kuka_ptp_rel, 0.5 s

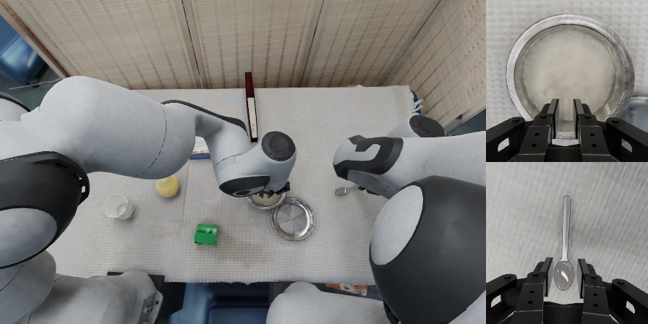R joints -3 0 -23 -156 0 156 -2, 367 -422 83, 0 0 -100, -93 -36 0, 25. L joints -4 20 -44 -137 28 149 -118, 316 -128 69, 0 1 -100, 5 -100 -1, 15. Camera 77 -85 859, 40 4 -92, 6 -100 -2

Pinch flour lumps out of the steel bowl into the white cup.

L: PTP_REL {A1 -2.45, A2 2.27, A3 3.06, A4 0.53, A5 2.71, A6 1.61, A7 -1.86}
L: GRIP(14.8)
